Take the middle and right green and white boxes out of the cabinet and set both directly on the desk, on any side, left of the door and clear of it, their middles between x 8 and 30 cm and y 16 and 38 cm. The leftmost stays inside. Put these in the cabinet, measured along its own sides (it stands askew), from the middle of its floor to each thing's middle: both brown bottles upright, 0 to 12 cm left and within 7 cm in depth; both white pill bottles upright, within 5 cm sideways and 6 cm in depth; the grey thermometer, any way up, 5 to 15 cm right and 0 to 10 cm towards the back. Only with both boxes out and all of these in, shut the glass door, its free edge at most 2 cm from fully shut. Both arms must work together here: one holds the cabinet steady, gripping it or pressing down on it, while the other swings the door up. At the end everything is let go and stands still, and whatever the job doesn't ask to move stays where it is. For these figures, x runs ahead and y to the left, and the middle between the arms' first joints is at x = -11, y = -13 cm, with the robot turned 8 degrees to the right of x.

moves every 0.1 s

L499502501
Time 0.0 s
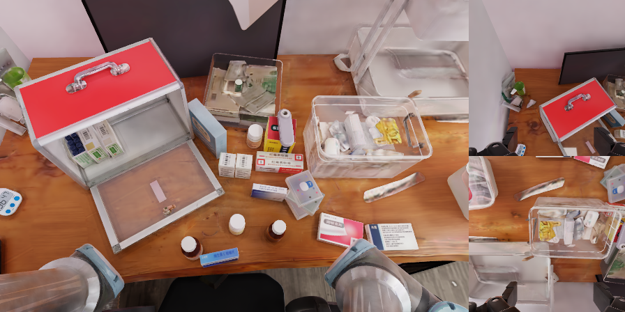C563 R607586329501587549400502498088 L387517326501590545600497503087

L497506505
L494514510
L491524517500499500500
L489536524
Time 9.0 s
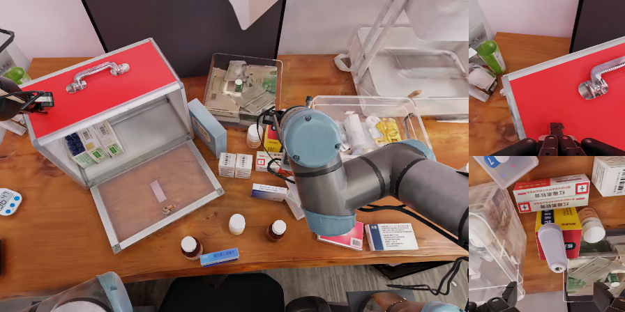C563 R540643350513576563402499521088 L401626342492588547599501515000

L500504500
L500503500
L500502500
hold
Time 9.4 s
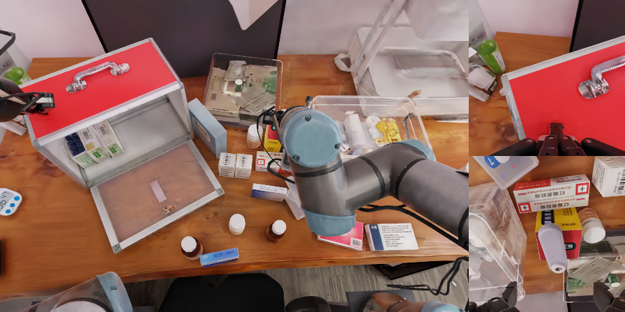C563 R540643350513577563402500521088 L401627342492588548599501515000

hold
L500502500
L500503500
L500503499
L500503499
L500503499
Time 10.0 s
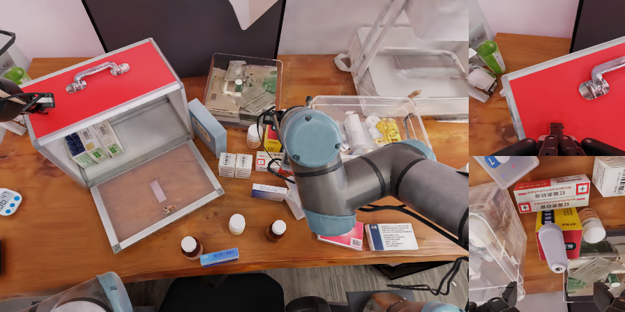C563 R540643350513577563402500521088 L401627342492587548599501515000

L500503499
L500503499
L500503499
L500502498
L500502498
R500505500500500500469 L500502498
R500511500500500500469 L500503498
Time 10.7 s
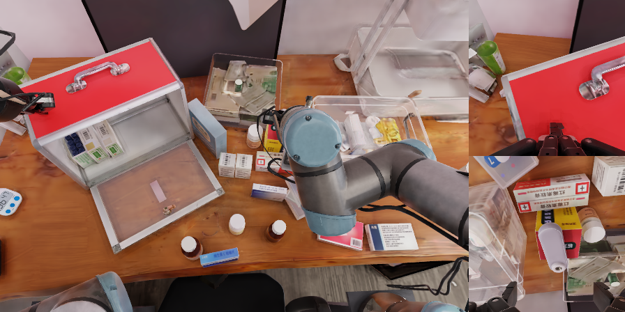C563 R540643350513576563402499521088 L401627342492587548599501515000

R500517500499500500469 L500503498
R500522499 L500503498
R500524500499500500483 L500503498
R501525500 L500502498
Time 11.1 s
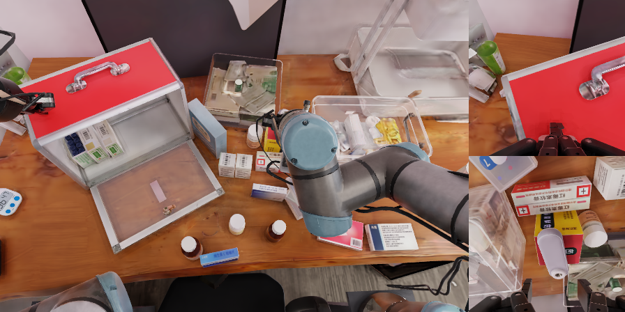C563 R539647350513577563402499521057 L401627342492587548599501515000

R501525500 L500502498
R501525500 L500503498
R501525499 L500503498
R501525499 L500503498
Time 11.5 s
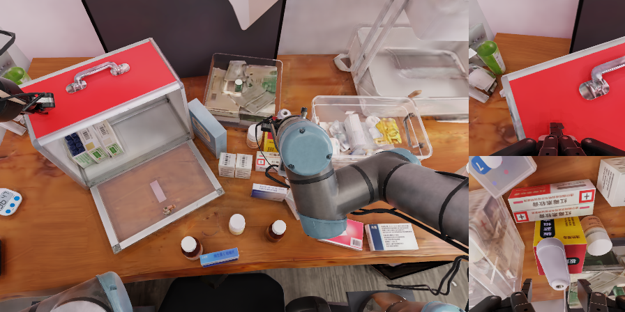C563 R540653350513577563402499521057 L401627342492587548599501515000

R501525499 L500503498
R501525499 L500503498
R500525499 L500502498
R500524499 L500502498
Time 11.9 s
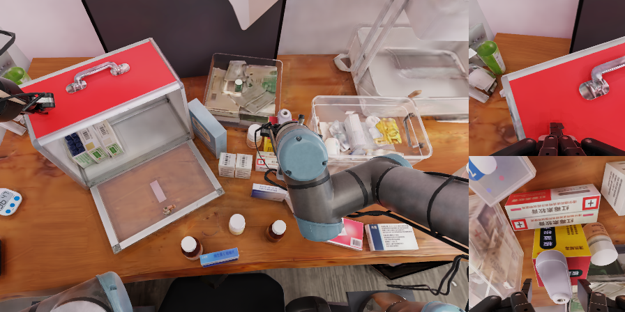C563 R540658350513577563402499521057 L401627342492587548599501515000

R500521499 L500503498
R500518499 L500503498
R500513499 L500503498
R500509499 L500503498
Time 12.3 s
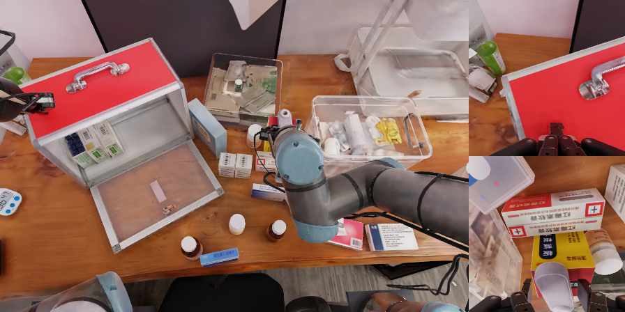C563 R540662350513577563402499521057 L401627342492587548599501515000

R501506499500500499460 L500503498
R501504499500500499460 L500503498
R501503499500500499460 L500503498
R500502499 L500502498
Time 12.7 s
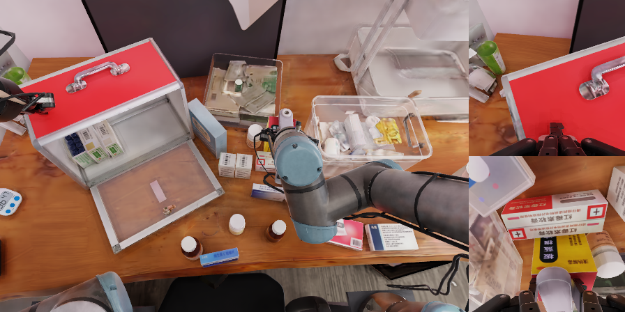C563 R540663350514576563402500521041 L401627342492587548599501515000

R500501499500499500460 L500502498
R500500499499499500462 L500502498
R494487495499499500463 L500503498
R488474492499500500462 L500503498
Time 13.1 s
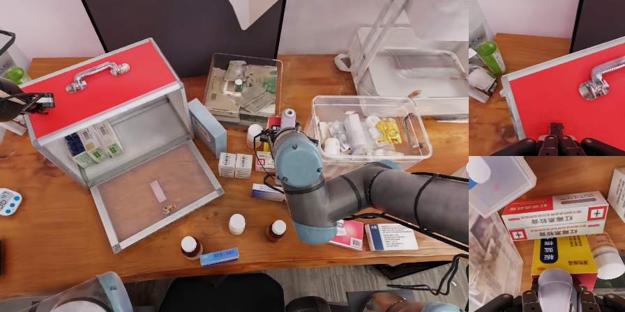C563 R540663350513577563402500521038 L401627342492587548599501515000

R473460484 L500503498
R460448478 L500503498
R450443471 L500503498
R444440467 L500502498
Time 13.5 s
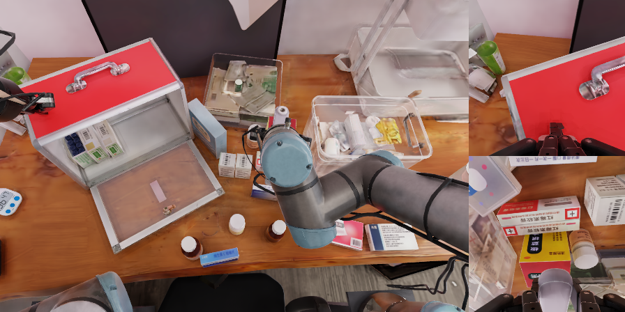C563 R531653345514577562402501521038 L401627342492587548599501515000

R456453473 L500502498
R454452472 L500503498
R453451471 L500503498
R453452472 L500503498
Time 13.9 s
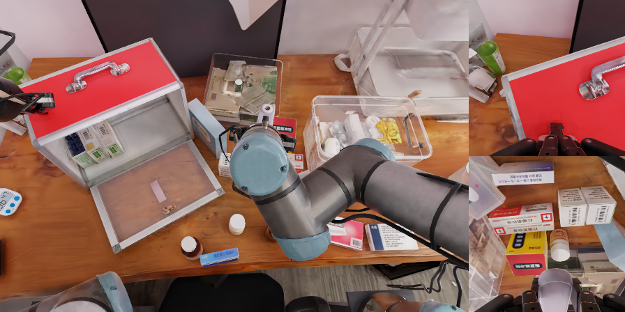C563 R520642338514577562402501521038 L401627342492587548599501515000

R454453473 L500503498
R466464480 L500503498
R478475486 L500502498
R488484492 L500503498
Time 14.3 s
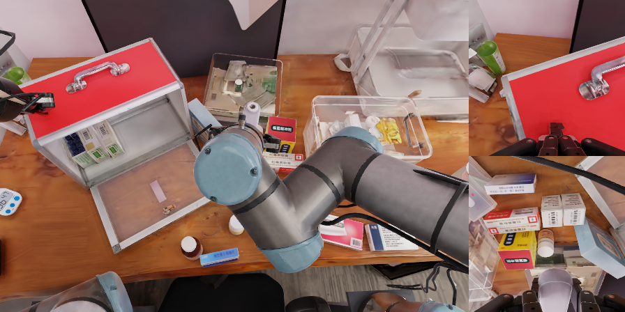C563 R511634333514577562402501521038 L401627342492587548599501515000

R494490496 L500503498
R497494499 L500503498
R498495500 L500503498
R499496501 L500502498
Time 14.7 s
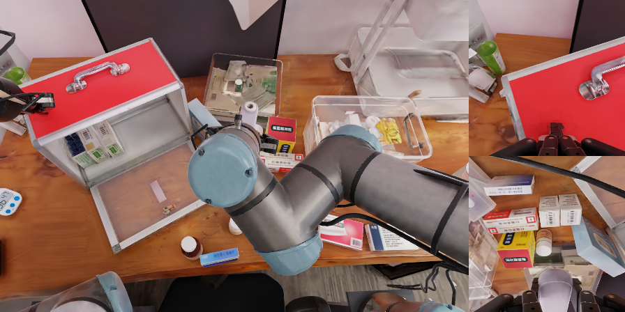C563 R510632332514577562402501521038 L401627342492587548599501515000

R500497501 L500503498
L500502498
L500503498
L500503498
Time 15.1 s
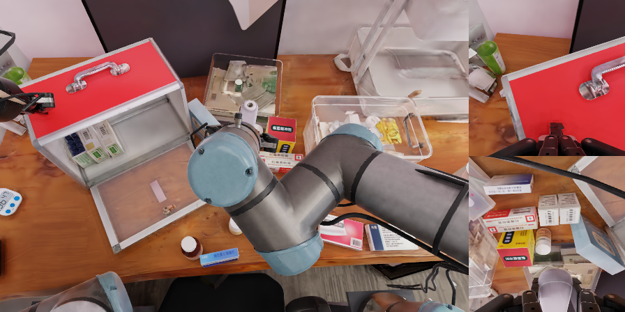C563 R510632332513577563402500521038 L401627342492587548599501515000

L500503498
L500503498
L500503498
L500503498
L500502498
L500502498
L500503498
R492505501500498500490 L500503498
R471516505500493500490 L500503498
R442532508500486501490 L500503498
R410551509500479501490 L500503498
R385570506500472501490 L500503498
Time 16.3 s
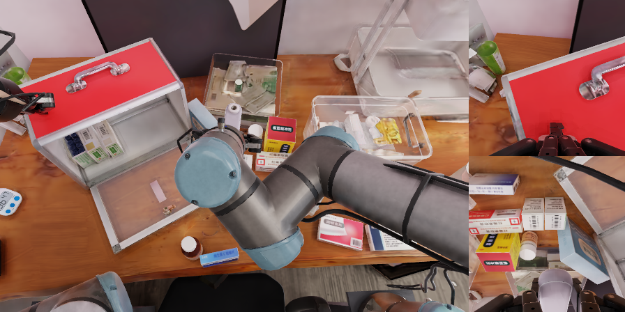C563 R498638334507577563401500511038 L401627342492587548599501515000

R404560503500477500490 L500502498
R398570496500475500490 L500502498
R400575489500474500490 L500503498
R404576484501475500490 L500503498
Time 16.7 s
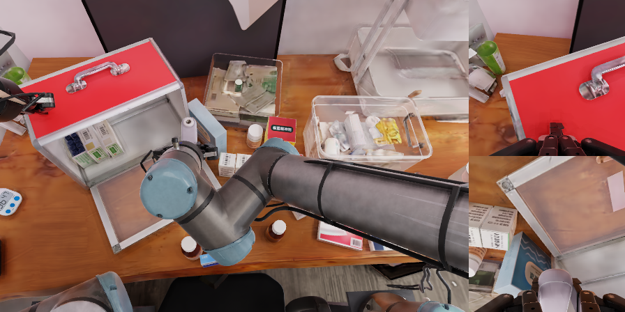C563 R474655334494577563400500490038 L401627342492587548599501515000

R420566484501479500490 L500503498
R445547487501485500490 L500503498
R466529491500491500490 L500503498
R482515494500495500490 L500503498
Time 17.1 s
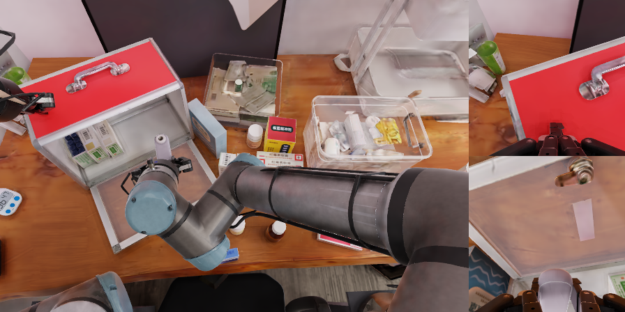C563 R459668331485577562403500476038 L401627342492587548599501515000

R491507497 L500503498
R495503498 L500502498
R497501499 L500502498
R498500499 L500503498
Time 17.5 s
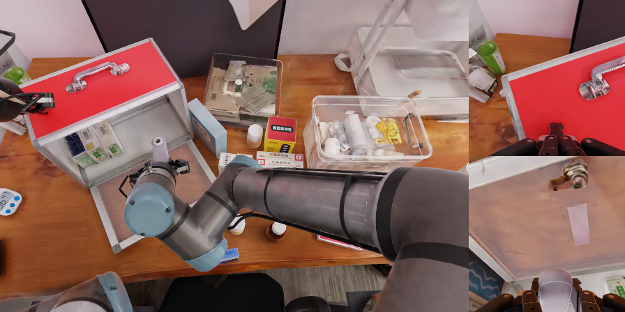C563 R457670331484577562403500475038 L401627342492587548599501515000

L500503498
L500503498
L500503498
L500503498
L500502498
R499501506 L500502498
R498503511 L500503498
R496504516 L500503498
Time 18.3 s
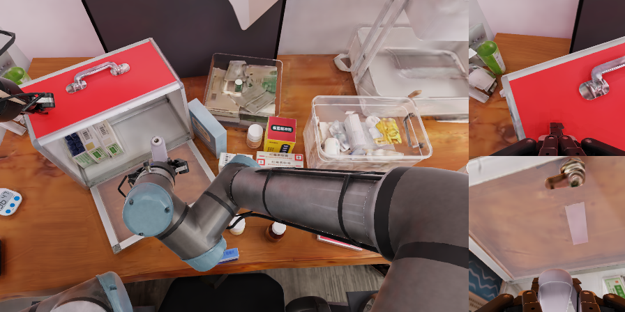C563 R456669332484577562403500475038 L401627342492587548599501515000

R496506519 L500503498
R495507521 L500503498
R495507522 L500503498
R495508522 L500502498
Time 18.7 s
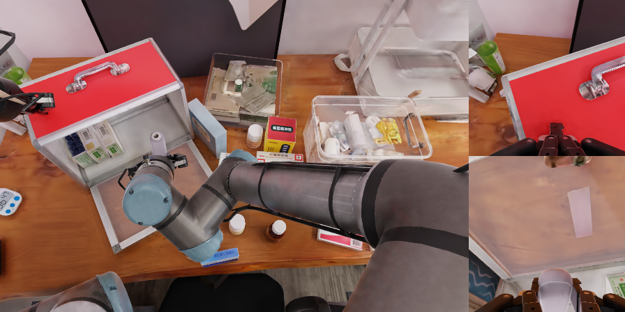C563 R455671336484577562403500475038 L401627342492587548599501515000

R495508522 L500502498
R495508522 L500503498
R495508522 L500503498
R495507522 L500503498
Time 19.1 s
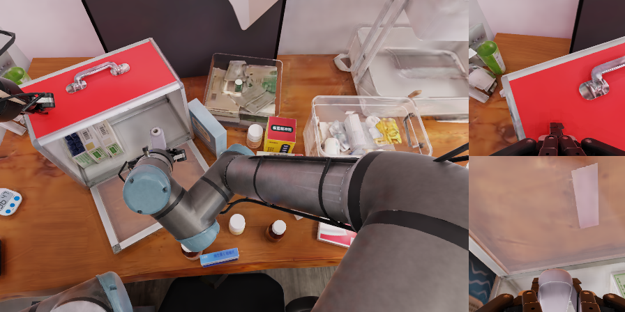C563 R454673341484577562403500475038 L401627342492587548599501515000

R495507522 L500503498
R495507522 L500503498
R495508523 L500502498
R495508523 L500503498
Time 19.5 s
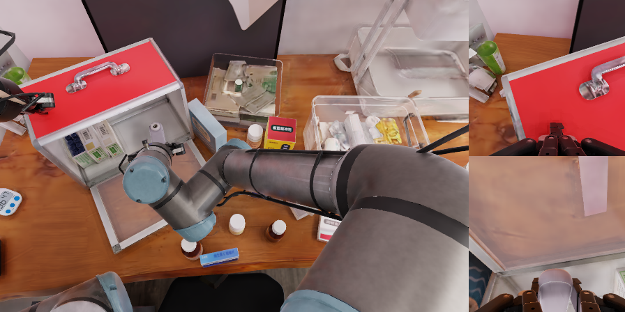C563 R453674346484577562403500475038 L401627342492587548599501515000

R495508523 L500503498
R495508522 L500503498
R495508522 L500503498
R495508522 L500503498
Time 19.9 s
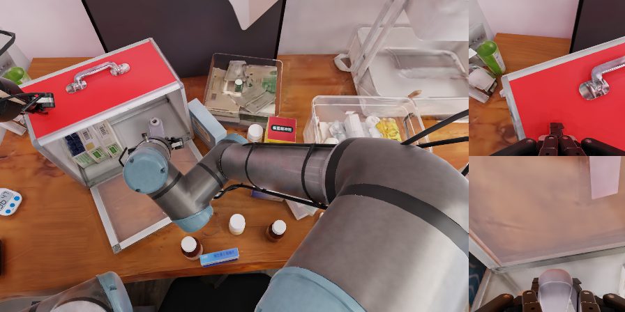C563 R451676351484577562403500475038 L401627342492587548599501515000

R495508522 L500502498
R495508522 L500502498
R495508522 L500502498
R495508522 L500503498
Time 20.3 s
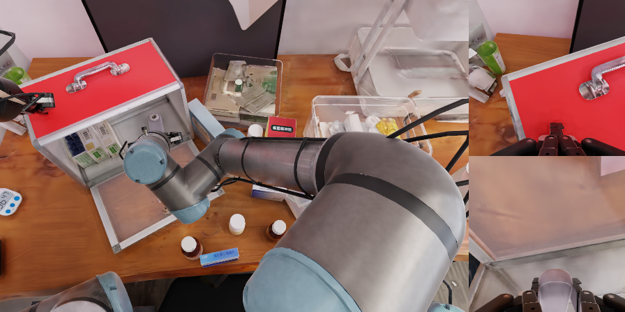C563 R450677356484577562403500475038 L401627342492587548599501515000

R495508522 L500503498
R495509522 L500503498
R496509522 L500503498
R496510522 L500503498
